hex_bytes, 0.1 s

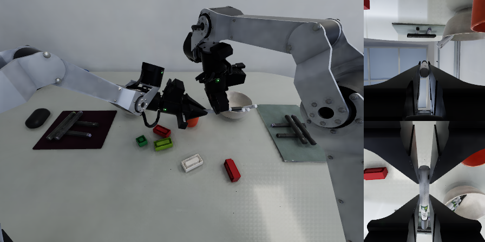R 113 315 359, 22 98 3, -12 0 99, 13. L 69 317 353, 93 34 11, -12 0 99, 13. Camera 463, 0 71 70, 100 0 0

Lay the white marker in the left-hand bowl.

7FC7FF7E8800800800B92800800800800800800FA4
